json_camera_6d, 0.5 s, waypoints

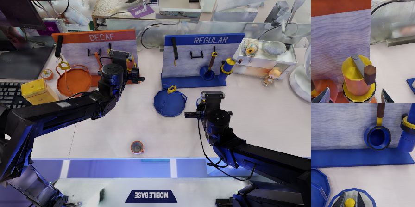R 187 -9 710, -1 -66 75, 100 -1 0, 10. L -113 -146 717, 14 -65 75, 99 16 -5, 55. Camera 716, 2 -48 -88
{"right": {"position": [0.187, -0.009, 0.710], "rotation": [-0.009, -0.752, -0.659, 1.000, -0.013, 0.002], "gripper": 0.010}, "left": {"position": [-0.113, -0.146, 0.717], "rotation": [0.087, -0.741, -0.665, 0.986, 0.158, -0.046], "gripper": 0.055}}

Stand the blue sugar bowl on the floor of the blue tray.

{"right": {"position": [0.095, 0.038, 0.726], "rotation": [-0.035, -0.714, -0.700, 0.982, -0.153, 0.107], "gripper": 0.000}, "left": {"position": [-0.113, -0.146, 0.717], "rotation": [0.087, -0.741, -0.665, 0.986, 0.158, -0.046], "gripper": 0.056}}
